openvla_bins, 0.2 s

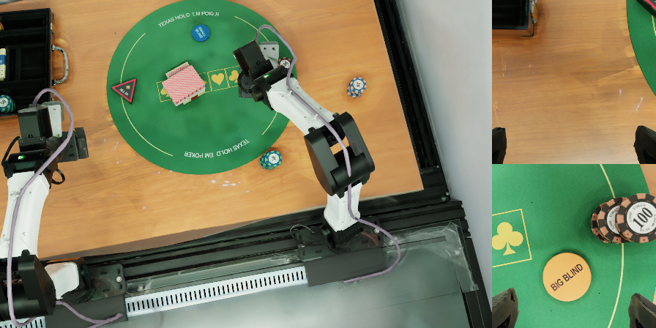R 44 -198 1440, 2 -19 98, 100 2 -1, 69. L -418 -53 1345, -6 -24 97, 99 -11 3, 81. Camera 1417, 0 -25 -97

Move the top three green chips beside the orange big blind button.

135 160 113 127 120 99 182 128 128 128 128 128 128 233
